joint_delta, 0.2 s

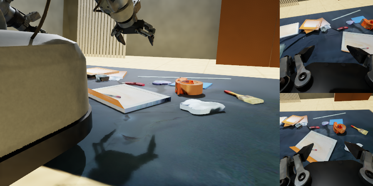R joints -115 73 29 123 12 -14 4, 298 -224 236, 80 9 -59, 11 -99 0, 101. L joints 114 -72 -30 -122 -10 15 -2, 300 220 227, 79 -11 -60, -17 -99 -3, 101. Camera -383 -567 265, 86 43 -26, 44 -90 0

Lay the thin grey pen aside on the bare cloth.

L489510511505512508507460
